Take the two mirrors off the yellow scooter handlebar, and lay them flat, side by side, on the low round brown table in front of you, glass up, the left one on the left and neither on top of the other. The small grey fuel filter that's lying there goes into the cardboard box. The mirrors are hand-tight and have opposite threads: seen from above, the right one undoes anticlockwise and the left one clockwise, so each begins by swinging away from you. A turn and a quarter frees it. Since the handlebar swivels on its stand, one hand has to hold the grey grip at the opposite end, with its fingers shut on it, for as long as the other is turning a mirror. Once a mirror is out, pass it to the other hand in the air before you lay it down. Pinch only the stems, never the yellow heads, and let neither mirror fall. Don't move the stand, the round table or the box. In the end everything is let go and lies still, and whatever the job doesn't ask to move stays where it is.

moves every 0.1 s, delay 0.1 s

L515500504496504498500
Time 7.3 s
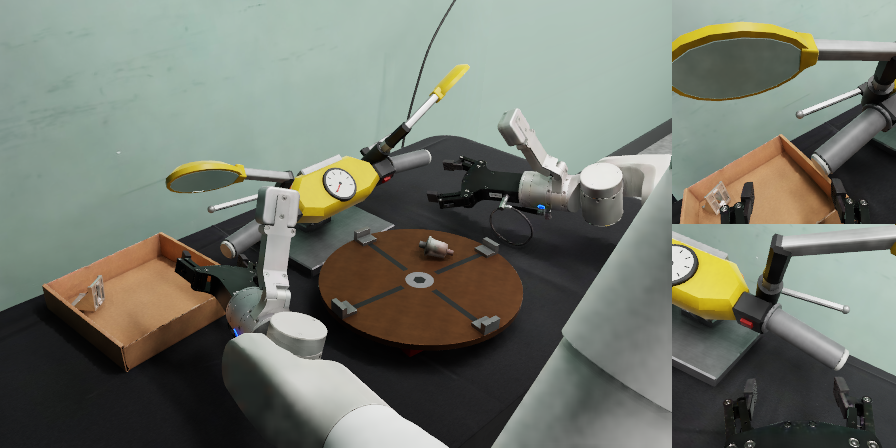C530 R541634523413513548542468585070e664603452 L458627451457511590587531538070e523601323

L530500508492507496500
L535498509492509496500
L536499509492509496500
L536499508492509496500
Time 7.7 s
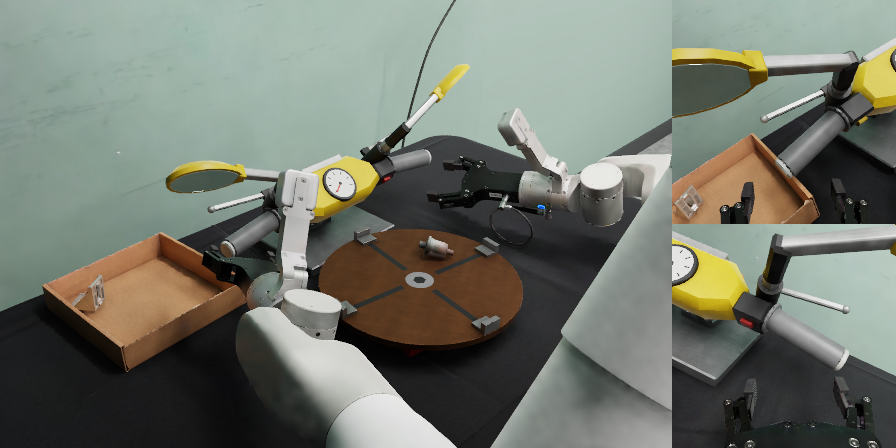C530 R541634523413513548542468585070e664603452 L469628454466522591592530527070e522599321

L536498509492509496500
L534497510492509497500
L536496511492509497500
L535496510492509496500
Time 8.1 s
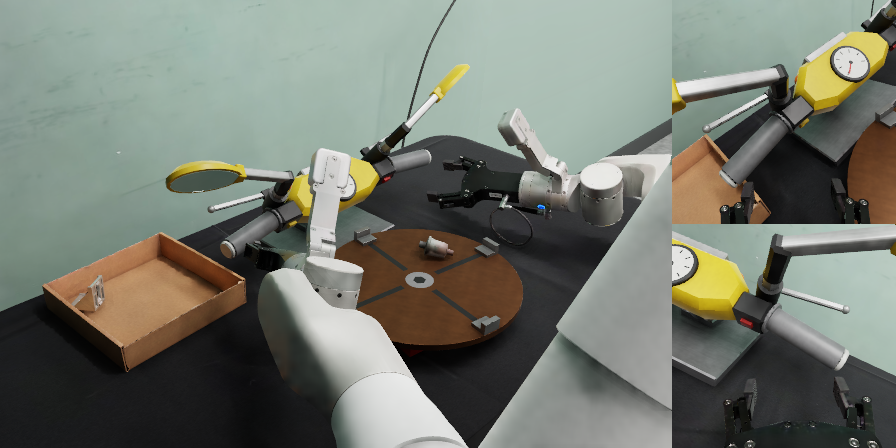C530 R541634523413513548542468585070e664603452 L485628458481537591596526510070e519598321

L535496510492509496500
L534497510492509496500
L535496510493509496500
L535496511493509496500
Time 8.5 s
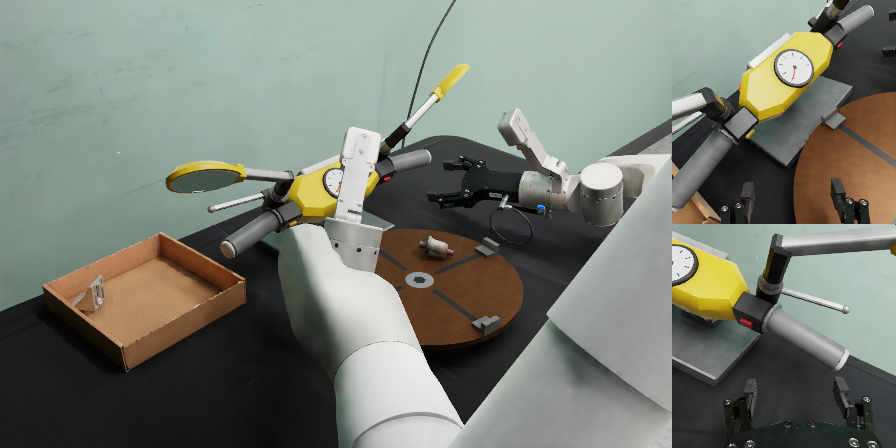C530 R541634523413513548542468585070e664603452 L499628461495549587598520495070e516597325

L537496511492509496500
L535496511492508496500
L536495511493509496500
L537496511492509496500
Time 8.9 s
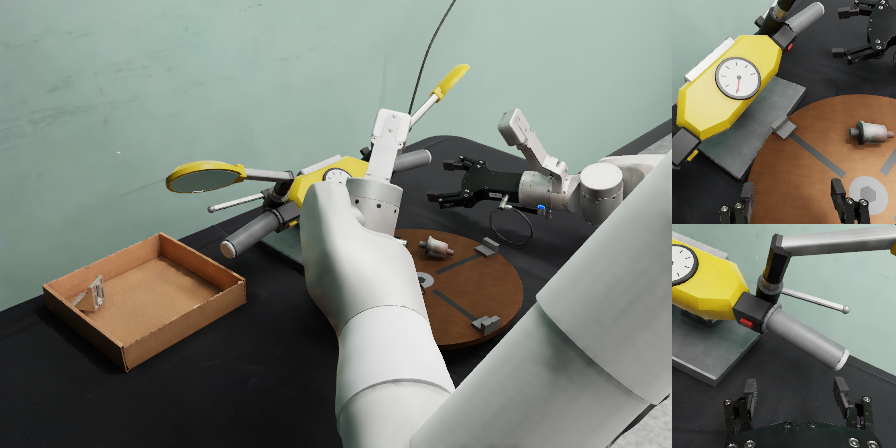C530 R541634523413513548542468585070e664603452 L511628464506559581597514482070e514596331

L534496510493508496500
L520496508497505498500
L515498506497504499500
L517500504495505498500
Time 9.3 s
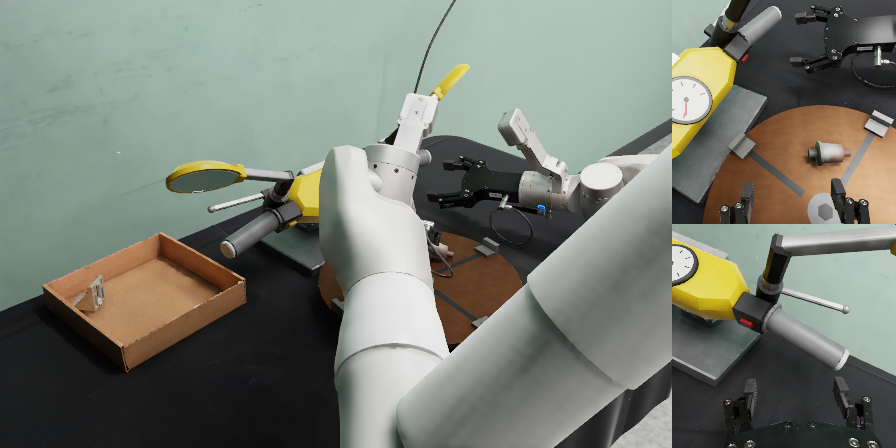C530 R541634523413513548542468585070e664603452 L522628467516565574596508473070e512596339

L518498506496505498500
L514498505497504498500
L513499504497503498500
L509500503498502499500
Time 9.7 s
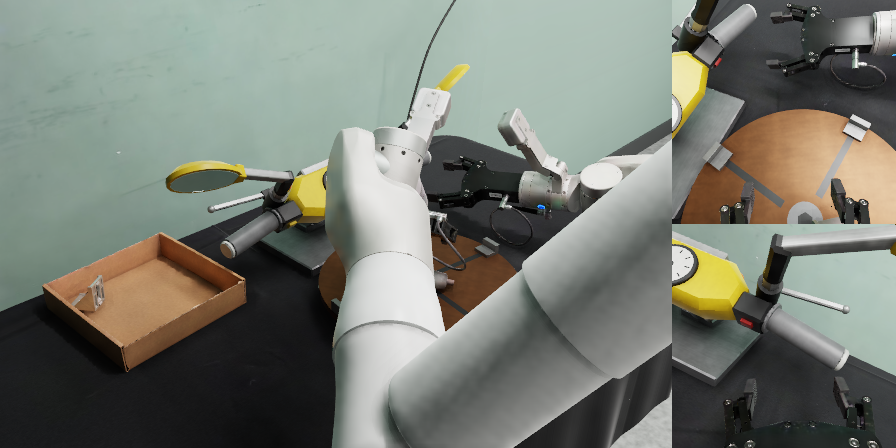C530 R541634523413513548542468585070e664603452 L529628469523569569594503466070e511595344

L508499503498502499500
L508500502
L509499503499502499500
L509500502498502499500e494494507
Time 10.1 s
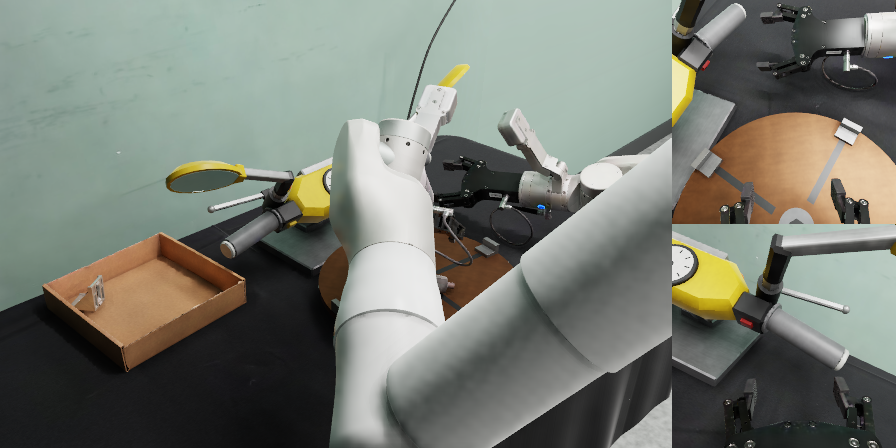C530 R541634523413513548542468585070e664603452 L531627469525570567593501464070e511594347

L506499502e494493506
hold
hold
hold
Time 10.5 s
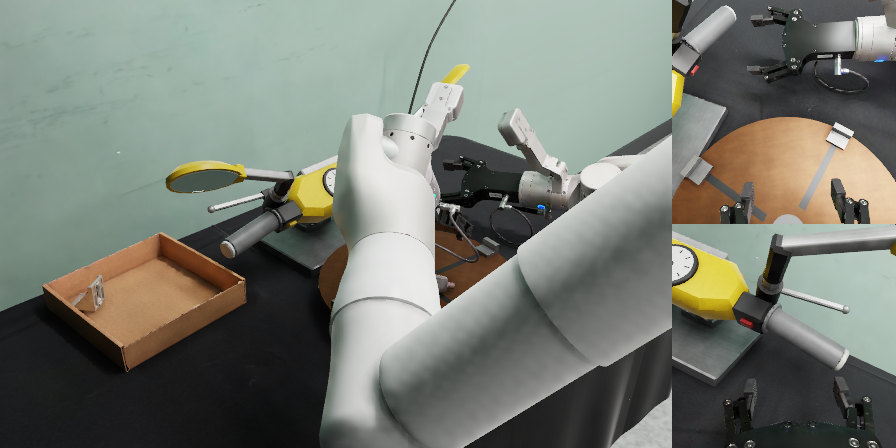C530 R541634523413513548542468585070e664603452 L534627470526570566593500463070e510593348

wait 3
L498500485500498500500
L496499470500496500500
L497500464500495500500
L499500477500496499500
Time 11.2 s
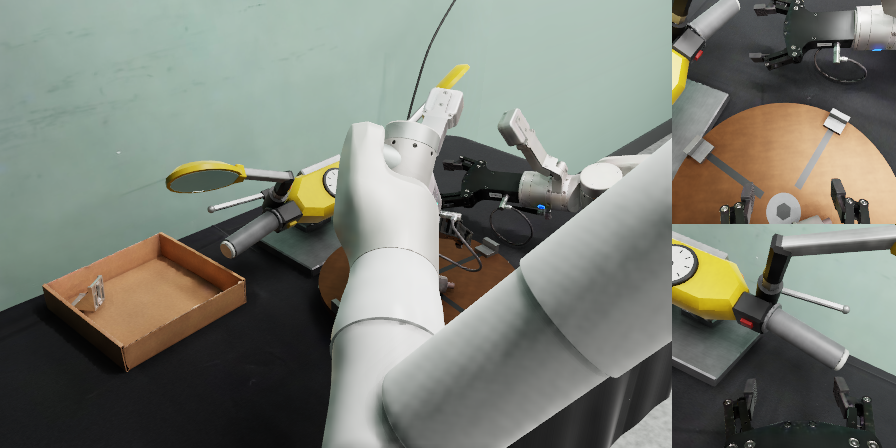C530 R541634523413513548542468585070e664603452 L532627463523571567594501467070e510594341

L500500481500497499500
L498499481500497500500e499497479
L498500480500497500500e498495479
L498500484500497500500
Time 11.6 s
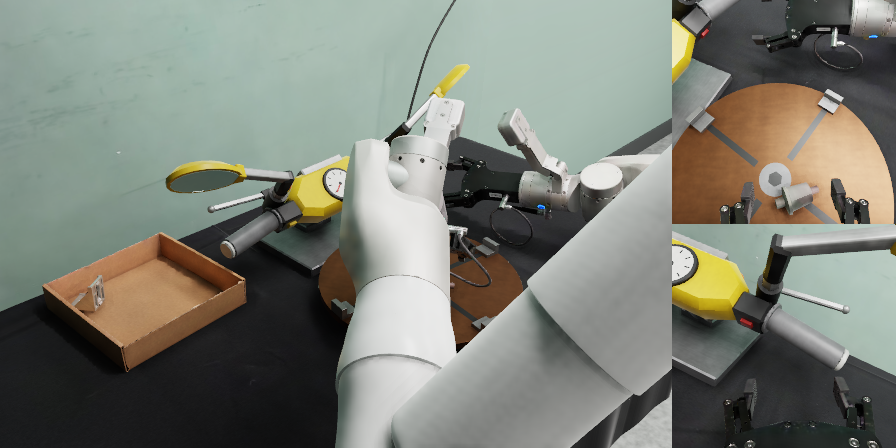C530 R541634523413513548542468585070e664603452 L531627455520571568596500472070e511594332

L500500487
L500499490
L499499492500499500500
L499499493
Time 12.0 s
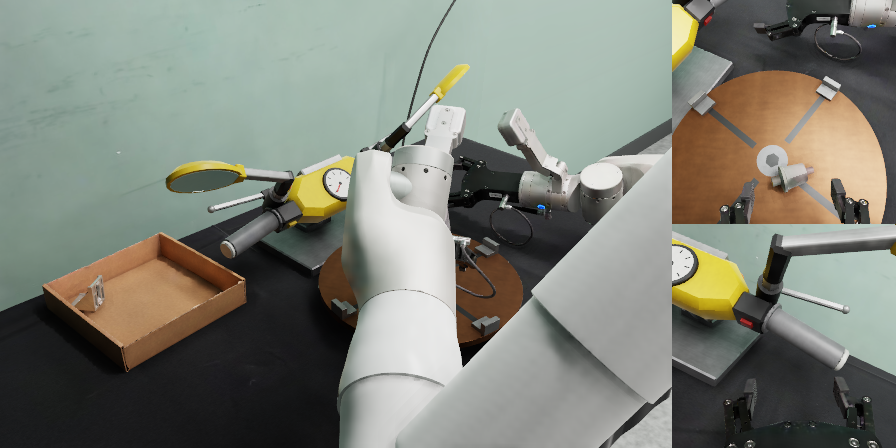C530 R541634523413513548542468585070e664603452 L531627450519571568597500474070e511593327

L500499493500498500500e496494491
L500499493e495493491
L500499494
L500499497
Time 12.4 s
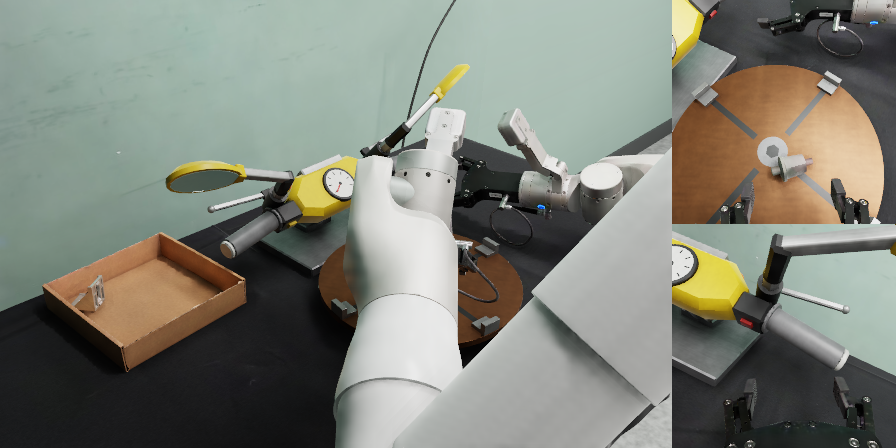C530 R541634523413513548542468585070e664603452 L530627447517571568597500476070e510591324

hold
hold
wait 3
L503510507500492500500
L506521514500485500500
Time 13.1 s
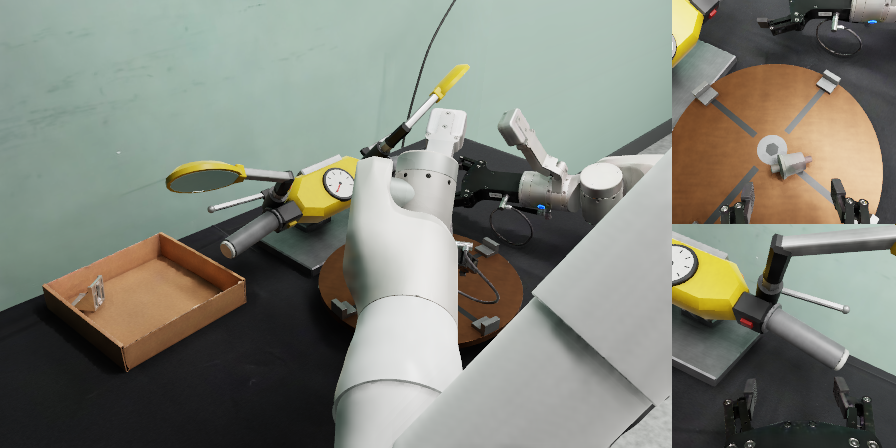C530 R541634523413513548542468585070e664603452 L529628448512571569598502481070e513593324

L513524515500488498500
L510522513500492498500
L505518512500496499500e505505510
L504516510e496499509
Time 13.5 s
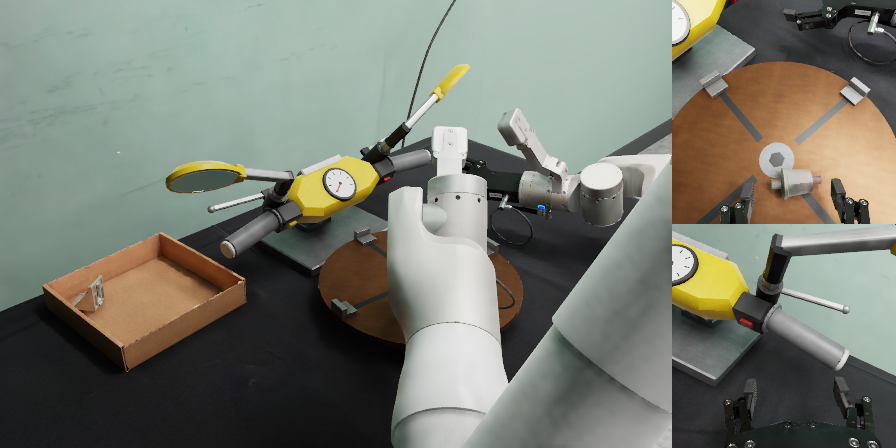C530 R541634523413513548542468585070e664603452 L532635453505570571600500494070e521601328

L499510507
L499507505
L501503504500500500460
L501501502500500500460
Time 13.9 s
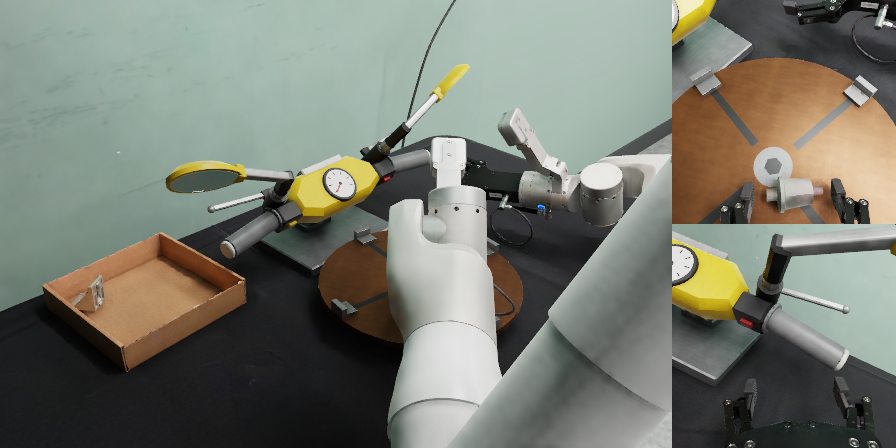C530 R541634523413513548542468585070e664603452 L533639455505571570600499494058e520601330

L501500501500500501460
L500500501500500501460
L501500501500500500460
L501500501500500500460
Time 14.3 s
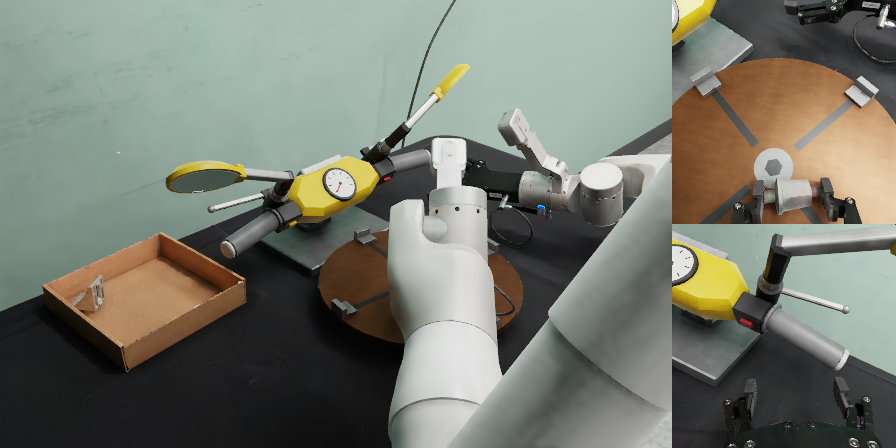C530 R541634523413513548542468585070e664603452 L532639455504571571600500494051e520601330

L500483500
L500467500
L499464504e490495508
L499473503e488493506
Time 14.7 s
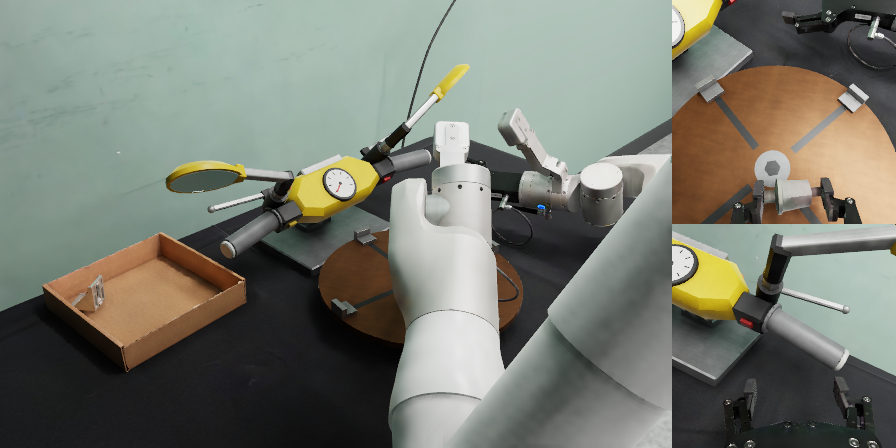C530 R541634523413513548542468585070e664603452 L533632455505571570600499494051e520601332

L497488500
L498495501
hold
hold
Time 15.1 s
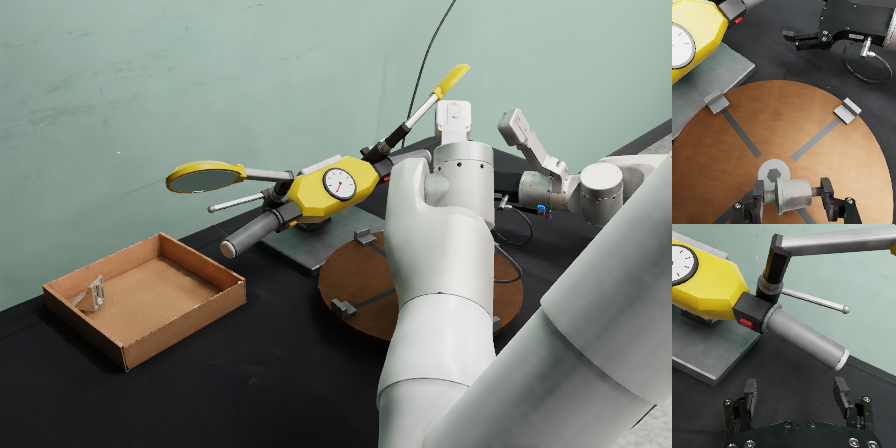C530 R541634523413513548542468585070e664603452 L533627455504571571600500494051e517599333

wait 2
L485500495500499500490
L470500491500497500490
L460500489500495501490
L476500493500497501490e485485489
L477500493500497500490e484483490
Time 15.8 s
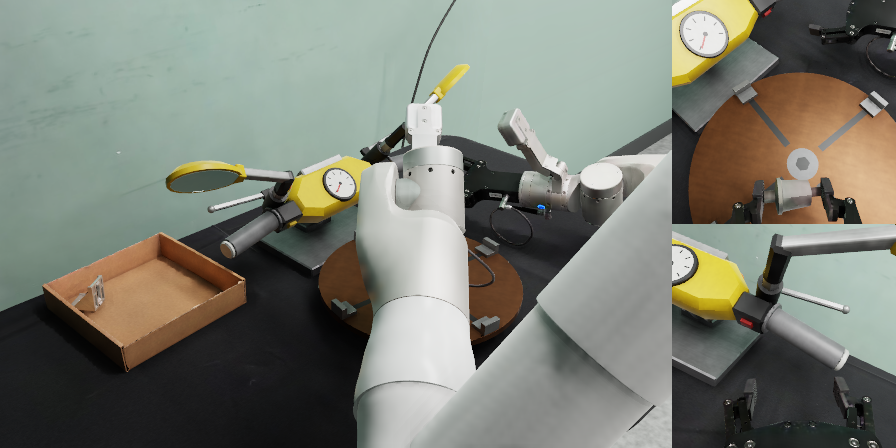C530 R541634523413513548542468585070e664603452 L523627452502571571600500498051e513595328

L470500491500497500490
L462500489500496501490
L476499493500497501490
L476500493500497501490
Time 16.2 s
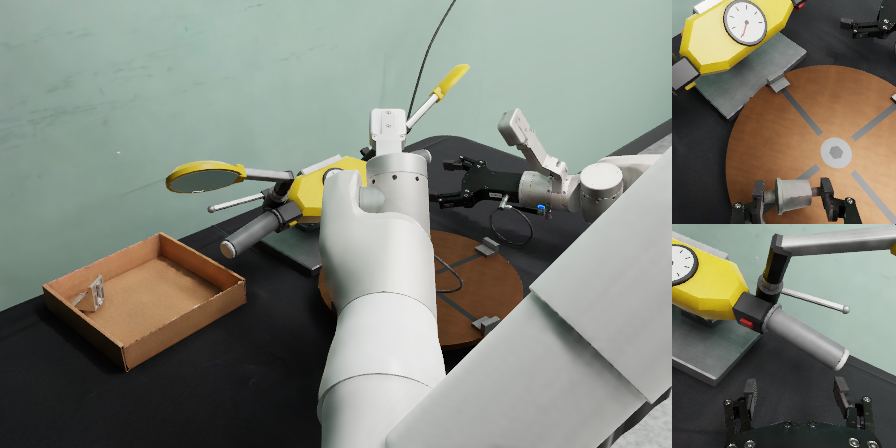C530 R541634523413513548542468585070e664603452 L512628449499571571600500502051e508589323

L471500491500496500490e489483489
L461500489500495500490e488480487
L475499493
L477500493500497501490
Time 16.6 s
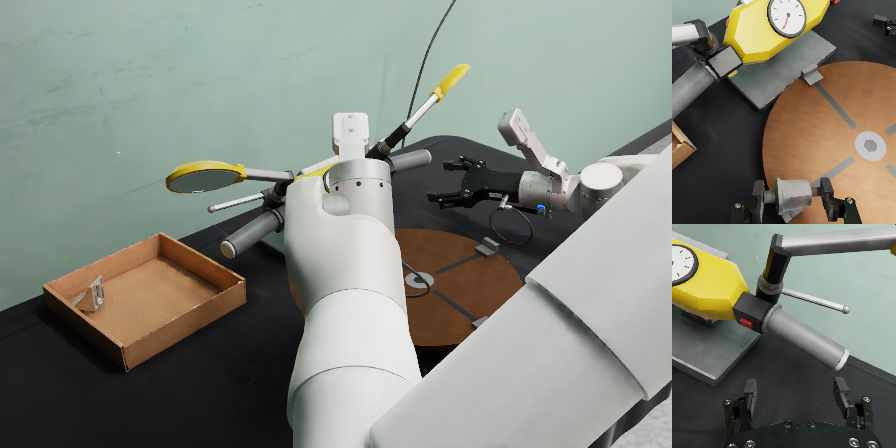C530 R541634523413513548542468585070e664603452 L501628445496571571600499507051e505584319

L471499492500497500490
L462500488500496500490
L475498493500497501490
L476499493500497501490
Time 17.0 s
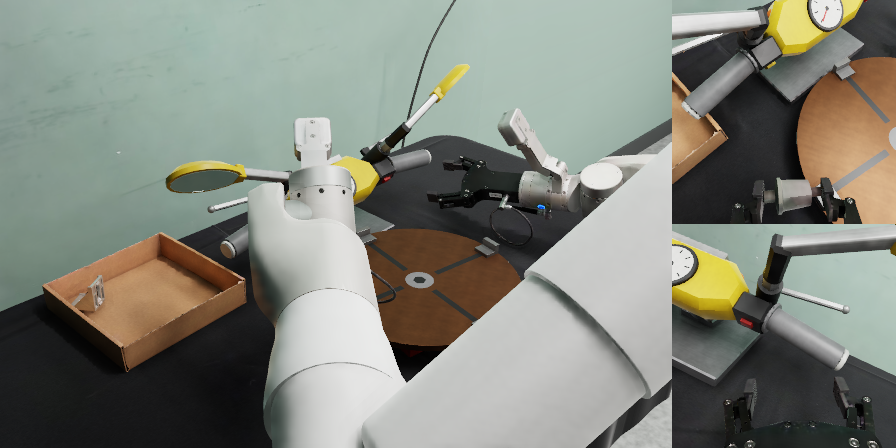C530 R541634523413513548542468585070e664603452 L490628442493571570599499511051e504580317

L471499492500496500490
L461499488500495501490
L476498493
L476499493500497501490
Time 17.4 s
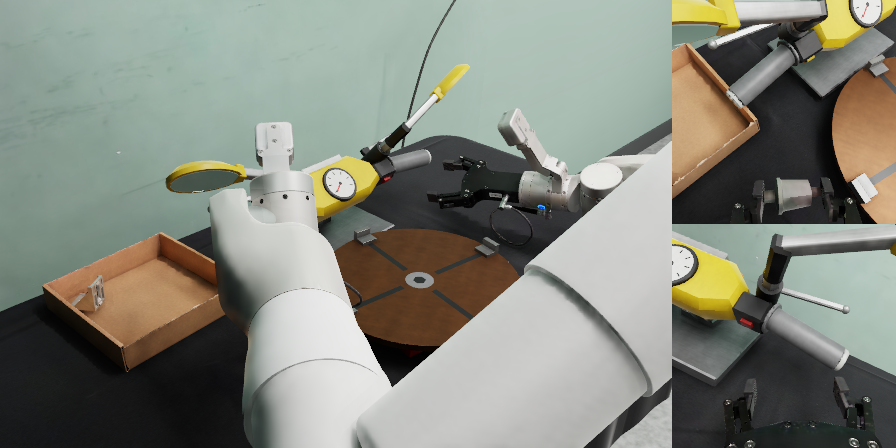C530 R541634523413513548542468585070e664603452 L478628438489571570599500516051e502577315

L471499492500497500490
L461499489500495501490
L475498493500497501490
L477499493500497500490
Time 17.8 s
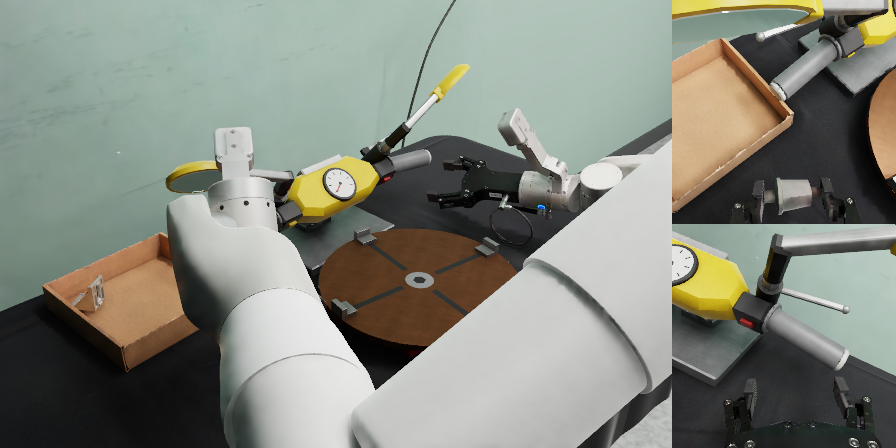C530 R541634523413513548542468585070e664603452 L468628435486571569598500520051e501575314

L470499492500497500490
L461499488500496501490
L476498493501497501490
L477501498500496500490
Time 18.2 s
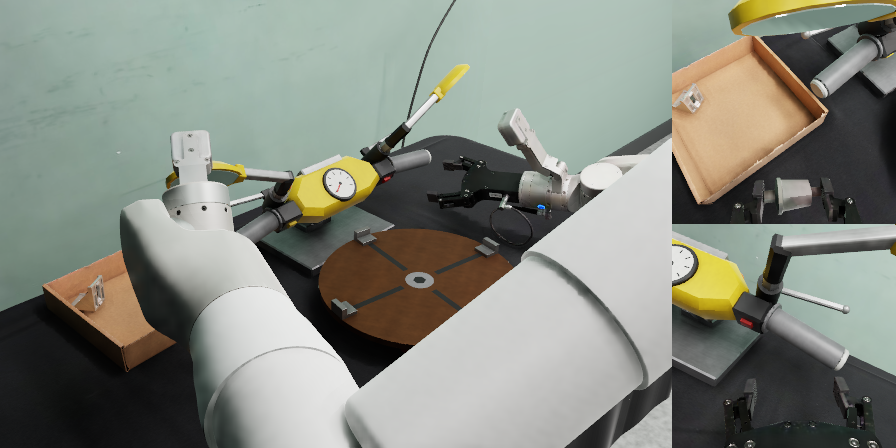C530 R541634523413513548542468585070e664603452 L458627432483571569597500524051e500574314

L470503502500496500490
L472502502500496500490
L478504514500496500490
L480507525500496500490
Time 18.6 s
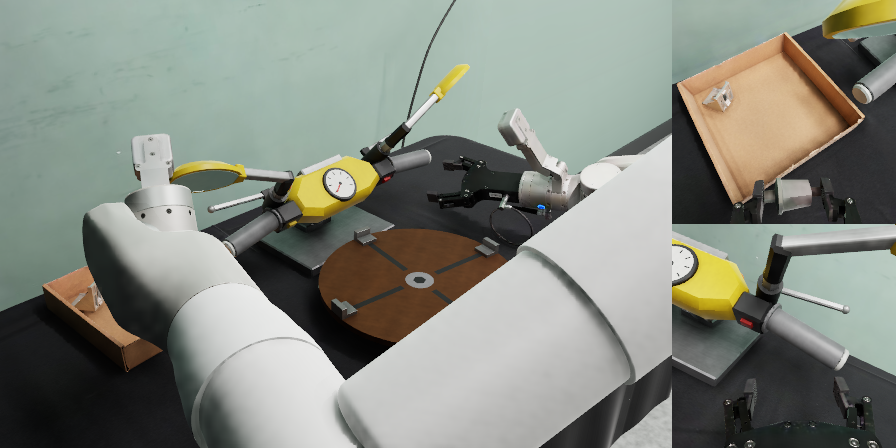C530 R541634523413513548542468585070e664603452 L445629433478571567595500530051e499575320

L486506525501497500490
L488508526501497500490
L487511530500497500490
L490511533500497500490
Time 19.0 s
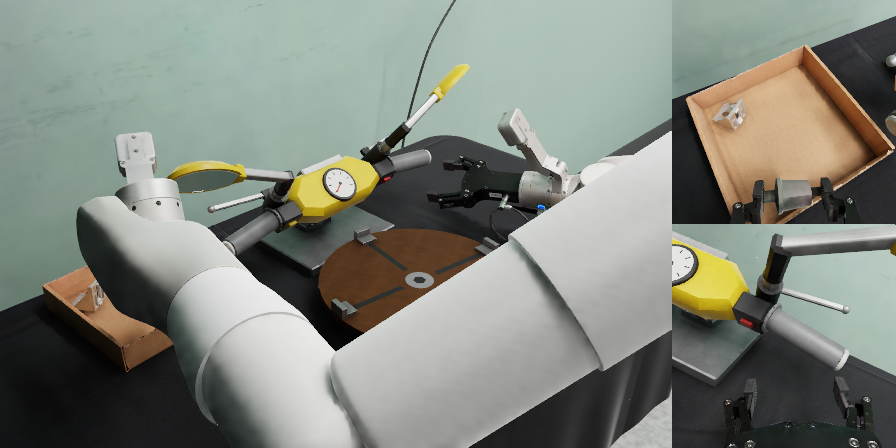C530 R541634523413513548542468585070e664603452 L439633443475571566594500535051e498578332

L491515530
L492519525500499500490
L494520519
L497511513500499500490
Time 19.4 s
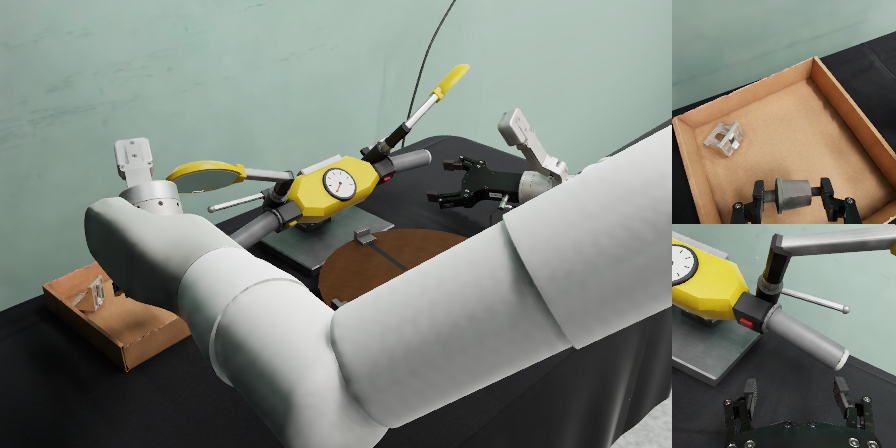C530 R541634523413513548542468585070e664603452 L435640453474571565593500537051e499580344

L499511508
L498512507
L500513506
L500510505
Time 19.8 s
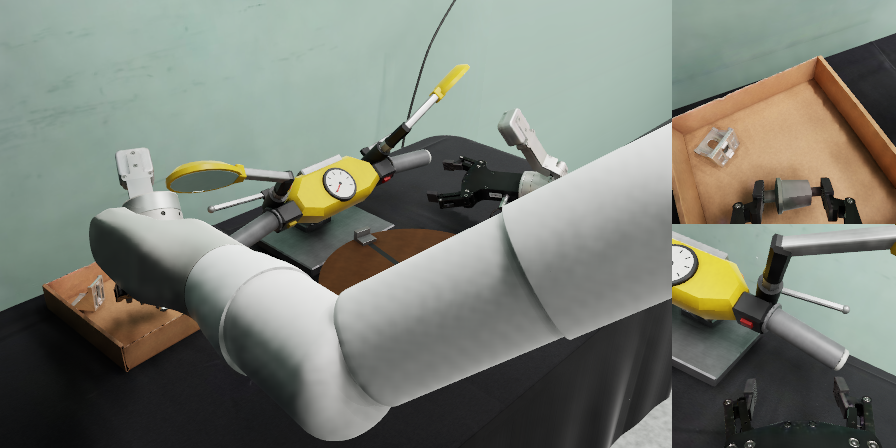C530 R541634523413513548542468585070e664603452 L435643455473571565592500538051e499580349

L500508504
L500507504
L500507503
L501508503
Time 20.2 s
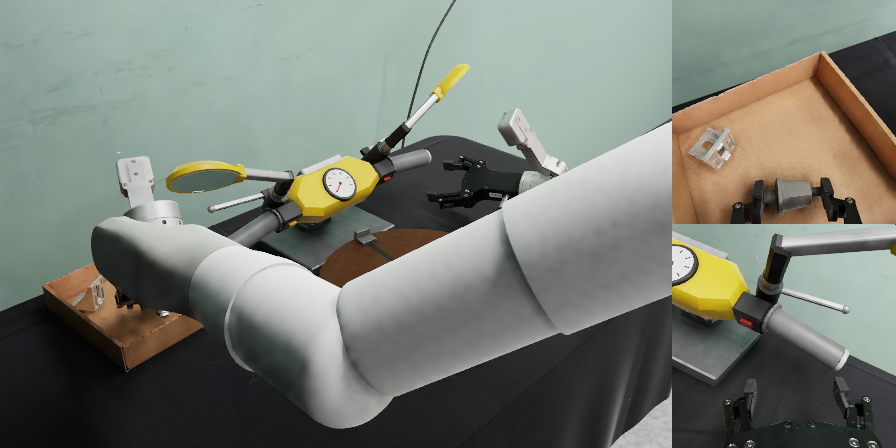C530 R541634523413513548542468585070e664603452 L434647457473571565592500538051e500581352

L501508502
L501504502500501500519
L501501502500501500519
L501501501500500500516
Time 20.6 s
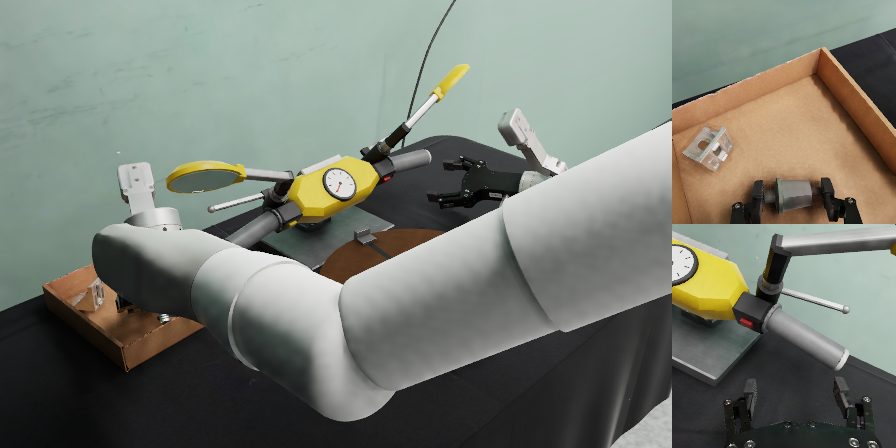C530 R541634523413513548542468585070e664603452 L434649457473571565592500538059e500581354

L502500501
L502500501
hold
hold
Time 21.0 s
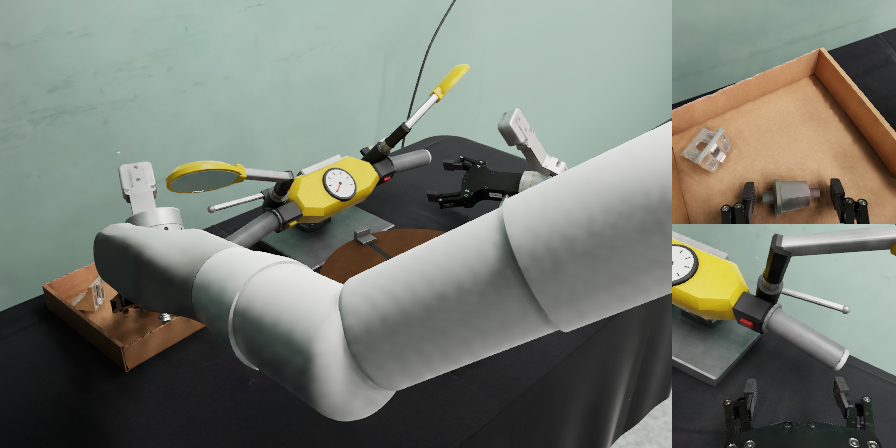C530 R541634523413513548542468585070e665603452 L434649457473571565593500538068e500581353

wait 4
R499495499497501499500 L501486496
R498490497494502497500 L503472491
R498488497495502498500 L502470492
R498486497495502498494 L505472489502499498500
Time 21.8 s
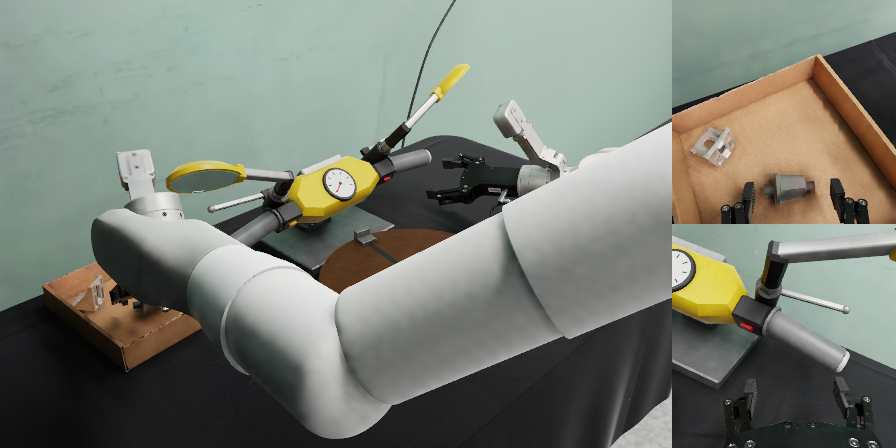C530 R541632522415518549543471586070e665603452 L435642455473571565592500538068e499581348

R498486496493503497494 L508472485503497496500
R496482496492503497493 L508478483505494493500
R496482496492502497500 L511486485507492490500
R495479497493503497495 L512494485508491488500
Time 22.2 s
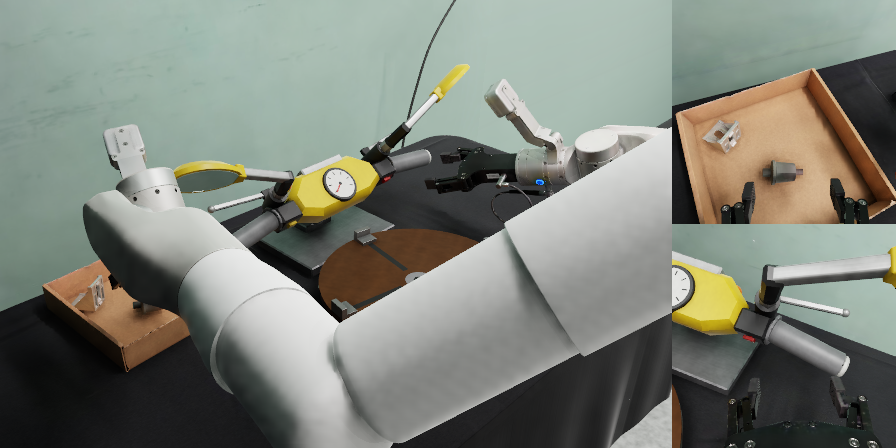C530 R540627520418529550545479587063e665602453 L439632450475569568589489544068e499581339

R495479497493503497500 L512497486508490487500
R494479496492503497495 L512499487508490487500
R495479497492503497500 L513498489509490487500
R494478496493503498495 L513499494508490486500
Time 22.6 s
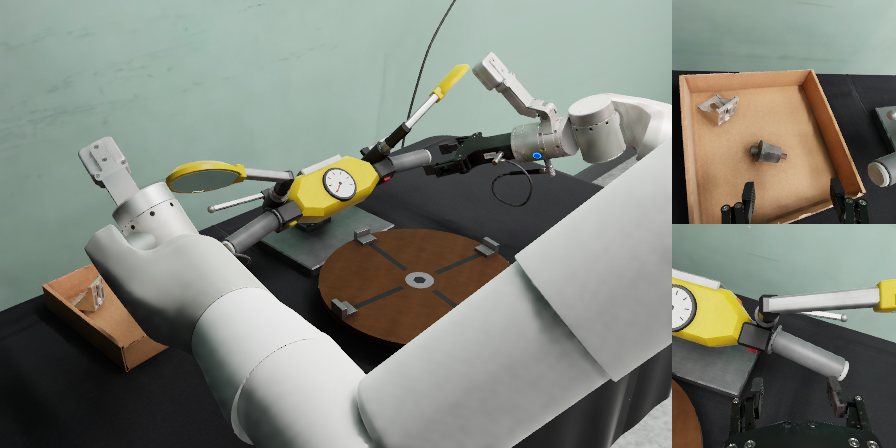C530 R539621519423540549548486587058e662602454 L443630445477565573578467553068e504587332

R494479496493503498500 L515500499508490486500
R493479496492503498495 L516498506509490486500
R493478497492503498500 L516499509509490486500
R493478496492503498495 L516499512509490487500
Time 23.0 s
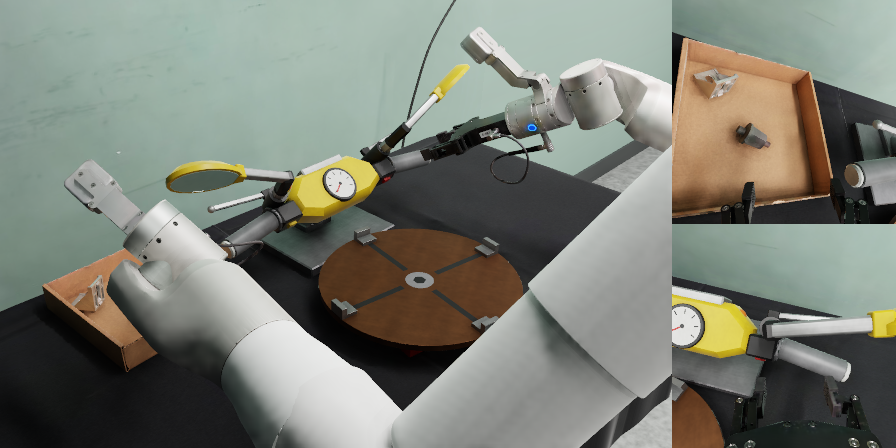C530 R537614517428551547552495585052e653604455 L450629445479560577558444559068e512594331

R494479496492503497500 L516499512509490487500
R494478496492503498495e473498506 L517499512509490486500
R493478497492503498500e474495509 L516498511509490486500
R494479497493502497495 L517498511509490486495
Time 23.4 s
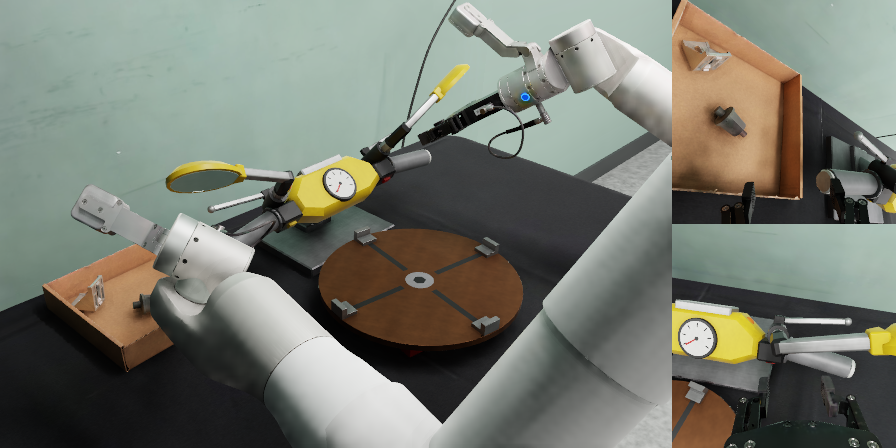C530 R536609515433560544555501583047e645603457 L455628449478555581540429558068e519600334

R494479497493502497500 L516499511509490486495
R497481500494503496495 L516499512510490486495
R496482500494503496500 L516499511509490486500
R494488500493503496500e486481519 L517499511509490486500
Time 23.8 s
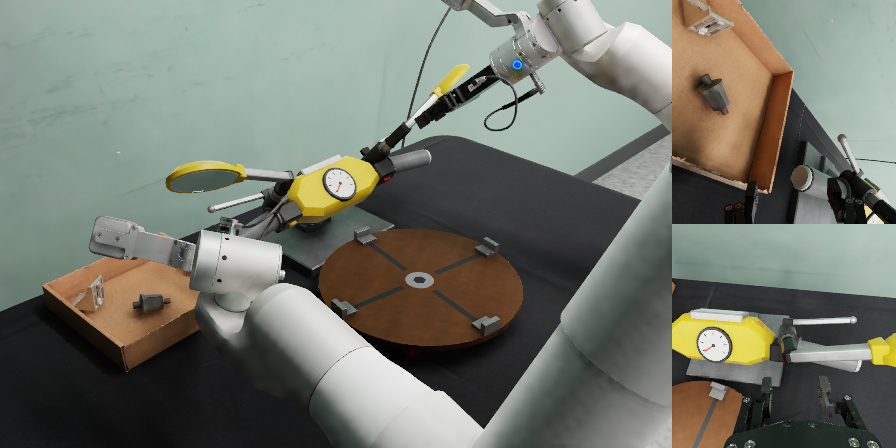C530 R534602513438568538559509580042e640597466 L461628454476548584516416552063e528606338

R494492503493503496500e487481517 L516498511509490486500
R494499505494503496500 L517499511509490486500
R494503506494503497500 L516498511509490486500
R493505502495502498500e498485513 L514500512509490486500
